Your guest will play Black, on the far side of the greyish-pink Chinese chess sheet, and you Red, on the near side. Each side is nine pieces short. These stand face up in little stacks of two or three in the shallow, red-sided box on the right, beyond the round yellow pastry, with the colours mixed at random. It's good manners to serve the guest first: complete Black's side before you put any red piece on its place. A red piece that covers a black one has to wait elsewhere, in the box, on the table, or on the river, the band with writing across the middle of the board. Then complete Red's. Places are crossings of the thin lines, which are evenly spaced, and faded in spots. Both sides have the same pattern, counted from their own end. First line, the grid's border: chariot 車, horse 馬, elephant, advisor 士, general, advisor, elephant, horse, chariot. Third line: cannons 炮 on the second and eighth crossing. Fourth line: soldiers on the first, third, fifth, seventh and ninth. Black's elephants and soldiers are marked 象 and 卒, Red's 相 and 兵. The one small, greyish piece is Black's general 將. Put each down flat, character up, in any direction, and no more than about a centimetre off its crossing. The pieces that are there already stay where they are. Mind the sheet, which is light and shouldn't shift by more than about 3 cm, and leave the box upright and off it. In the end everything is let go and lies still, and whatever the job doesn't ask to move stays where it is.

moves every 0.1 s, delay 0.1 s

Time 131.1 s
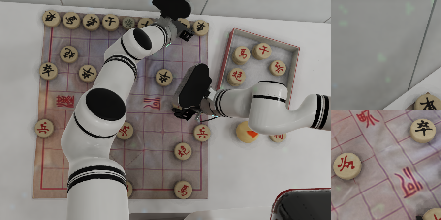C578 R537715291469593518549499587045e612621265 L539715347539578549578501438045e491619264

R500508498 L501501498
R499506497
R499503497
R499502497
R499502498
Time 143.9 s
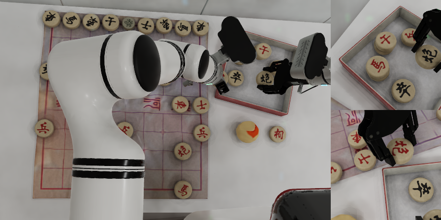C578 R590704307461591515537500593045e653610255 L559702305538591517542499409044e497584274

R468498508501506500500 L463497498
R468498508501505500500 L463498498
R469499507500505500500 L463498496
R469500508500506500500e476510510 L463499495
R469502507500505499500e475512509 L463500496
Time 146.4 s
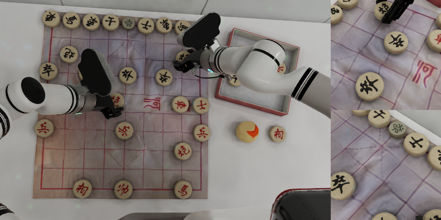C578 R539714322472591532576500566045e601619265 L494714291538591518543500410044e445598245

R499507498 L501507500
R498506498 L500506499
R498503498 L501503499
R498501498
R499501498e498496502
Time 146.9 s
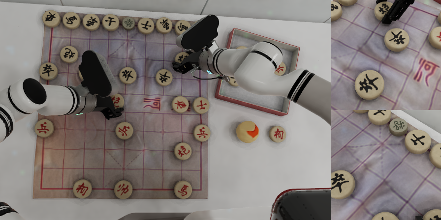C578 R539717322472590532575500566045e600620264 L494716291538591518543500410044e446601245

hold
hold
hold
hold
hold
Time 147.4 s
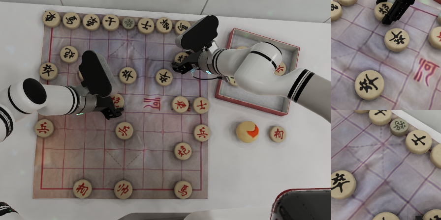C578 R538717322472590532575500566045e600619265 L494716291538591518543500410044e446601245

hold
hold
hold
hold
R501501500500500500514 L500501499500499500514
R501501500500500500512 L500501499500499500514
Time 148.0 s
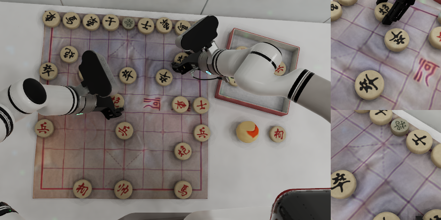C578 R538717322472590532575500566047e600619265 L494716291538591518543500410046e446601245

R500500500500500500508 L500501499501500500509
hold
hold
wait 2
R500494501 L500494501
R500489500 L499489500
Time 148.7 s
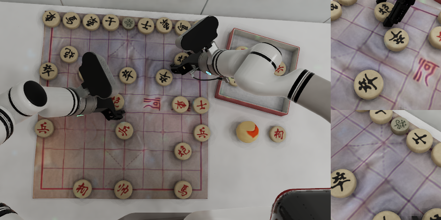C578 R538717321472591532575500566056e600619265 L495716291538590519544500410057e446600244

R502485502 L497485502
R503483503 L497483502
R507482502500501499500 L497484502500497500500
R510482499 L495486502500495500500
R522485495500501498500 L492488502501490500500
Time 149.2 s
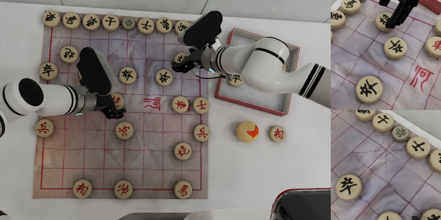C578 R539709320472591531576501565056e605616268 L495709290538590519546499411057e444594244

R533488491 L491489503502486499500
R528493495 L491494501501490500500
R529496495500502499500 L490496501500490500500
R531496490499502499500 L492495502501487499500
R534497491499502498500 L491496501501488500500
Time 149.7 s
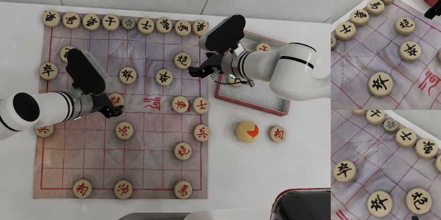C578 R550704315473591531576501565056e619613269 L492705291535589528563499422057e442589241

R534499491500502498500 L490497500501487500500
R535501489499502499500 L490495503502484500500
R529502492 L491497501501488500500
R528504493499503499500 L492497503502488500500
R528506490 L491497503502484499500
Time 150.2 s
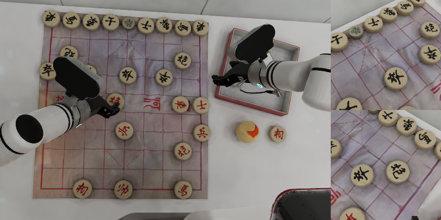C578 R565704310475592530578501562056e633613266 L488703291528588537580500440057e441586239

R522505494e516506490 L494498500501489499500
R518505495500502498500e512507490 L493499501501489500500
R517505493499502499500 L493499500501486500500e504499507
R515505493 L496499501501489500500
R514505497500502499500 L499497504502492500500
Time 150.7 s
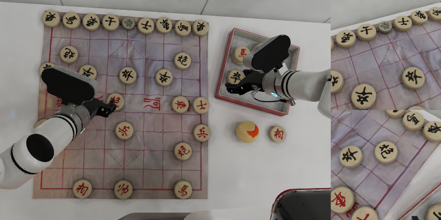C578 R575706306478593529580500560056e640615262 L485703291519588544592500461057e441586240

R511506497 L498499501501491500500
R510506497499501499500 L498500499501492500500
R508504498 L499500500501494500500
R505504499 L498501499500496500500
R505506499 L497500499
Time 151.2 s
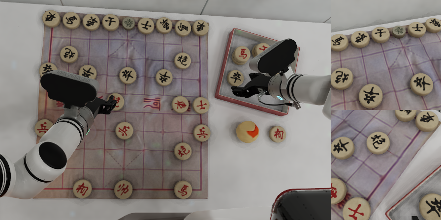C578 R579709304479593529581500559056e643615260 L484702292513586549596500473057e442587241

R504506499 L497500500500498500500
R504507499 L497500500
R502505499
R501502499
hold
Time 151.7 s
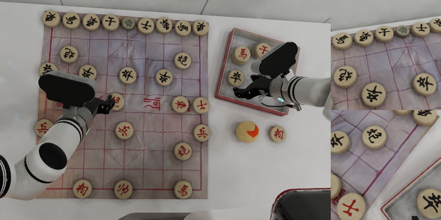C578 R581711304479593529581500559056e643616259 L483702292512586549597501475057e442587241

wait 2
R494500507
R490499513
R489497511
R491501508
R493505508
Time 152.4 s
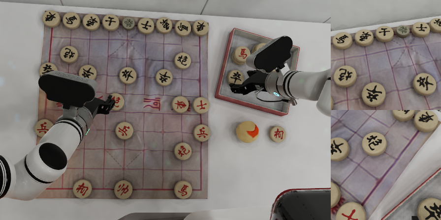C578 R578712307480594529581500559056e640616261 L483702292512586549597500475057e442587241

R493505508
R494504505
R496504503
R498505502
R498506501
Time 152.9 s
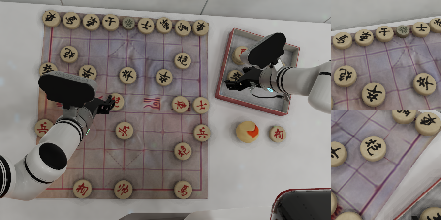C578 R576714310479593529581500559056e637618262 L483702292512586549597500475057e442587241

R499507500
R499505500
R500503500
hold
hold
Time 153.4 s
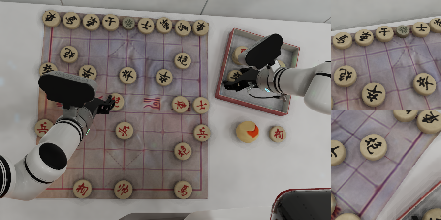C578 R576717310479593529581500559056e636619262 L483702292512586549597500475057e442587241

hold
R501500500500501500481
R500500500500501500481
R500500500500500500488
R500500500500500500493
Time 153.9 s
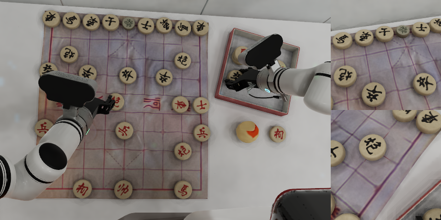C578 R576717310479593529581500559045e636619262 L483702292512586549597500475057e442587241

R500500500500500500493
R500500500500500500493
R500498500
R500495500
R500487501
R501480503
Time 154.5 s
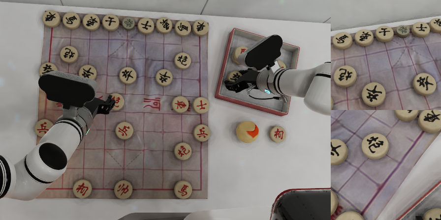C578 R576716309479594528581500559045e636618262 L483702292512586549597500475057e442587241

R501473504
R502469504
R502480505
R502493504e502500499
R502499502
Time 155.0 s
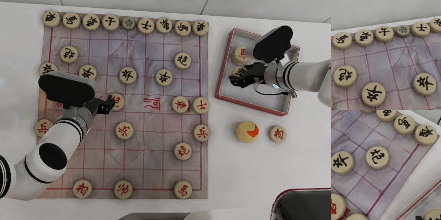C578 R576705310479593529581500559045e639613264 L483702292512586549597500475057e442587241

hold
hold
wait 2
R491499500500500500504
R481498499
R469496499
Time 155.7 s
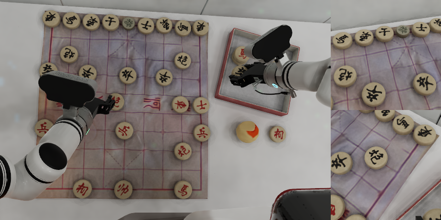C578 R574705310480594529581500558045e637614264 L483702292512586549597500475057e442587241

R464496499
R471497499
R471501499e476509502
R469504500e472511501
R474504496
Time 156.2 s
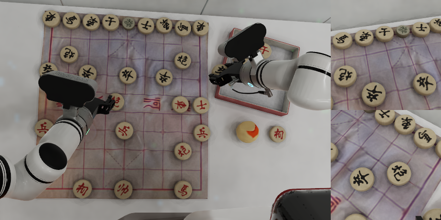C578 R560705310480594529581499558045e626617267 L483702292512586549597500475057e442587241

R481508497
R486513501
R487511498
R493510498
R498511500
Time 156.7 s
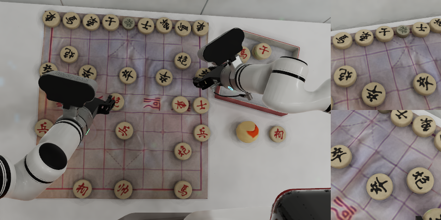C578 R552710309479594529581500558045e617620266 L483702292512586549597500475057e442587241

R499512499
R499510499
R500508499
R500507499
R500508499
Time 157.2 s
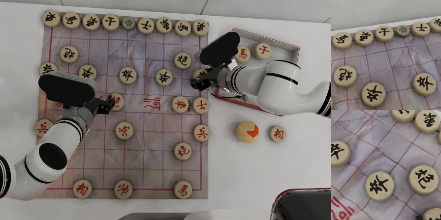C578 R551714309479593529581500559045e615622265 L483702292512586549597500475057e442587241

R500508499
R500506499
R500503499
hold
hold
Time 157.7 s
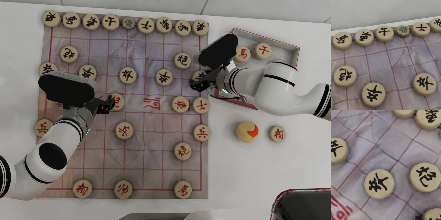C578 R551717309479593529581500559045e615623264 L483702292512586549597500475057e442587241

hold
R500501500500500500514
R500501499500500500512
R500501499500500500508
hold
hold
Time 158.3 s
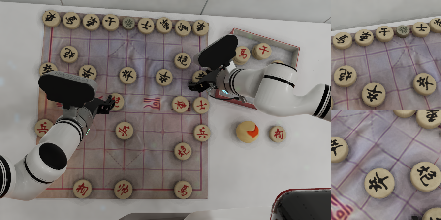C578 R551717309479593529581500559056e615623264 L483702292512586549597500475057e442587241

hold
R500494500
R500489500
R501484503
R502482504
R504482504 L509499502
R508483504500499500500 L519499505500502499500
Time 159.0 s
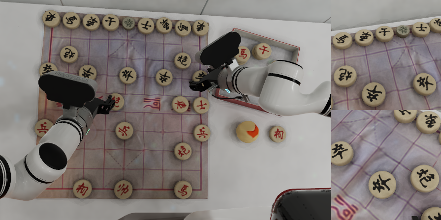C578 R551711308479594528581500559056e617621265 L483702292512586549597501475057e442587242

R516485504500498500500 L532499509500505499500
R522487504501498500500 L535499510501506500500
R523490504 L534497510501505499500
R525492504500498500500 L533497509500506499500
R528492504500497500500 L535497510501508499500
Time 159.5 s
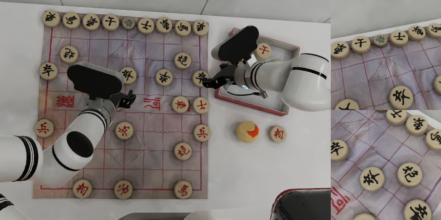C578 R559705309477593528578500563056e626617266 L497701296516586548595500468057e448589250

R532492505500498500500 L537496511501508499500
R519494504 L523498505500505500500
R520495504500499500500e516501493 L524498506501505500500
R523494503500497500500e521500490 L530499508501506500500
R533496503500499500500 L538497510501508499500
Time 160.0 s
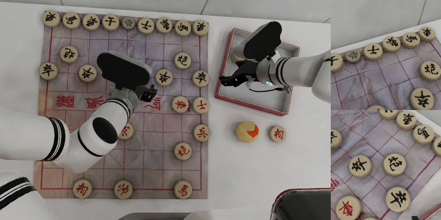C578 R570702310476593526574500567056e636615264 L511700301521585548591500459057e456589258

R520497502 L524498506500505499500
R520498503500499500500 L524499505500505499500e518497512
R523496503500497500500 L530500508501507500500
R533496505500498500500 L540498510501509499500
R520497503 L525500504500505499500
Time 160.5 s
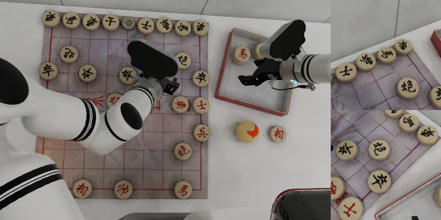C578 R582701311474593525571501571056e645613260 L525699306527584546586500449057e466589265

R519499503500500500500 L524501504500505500500
R521499503501497500500 L531502507500507500500
R530500504501498500500 L539501509501509499500
R519499503 L524502503500505499500
R518500503500499500500 L524502503500505499500
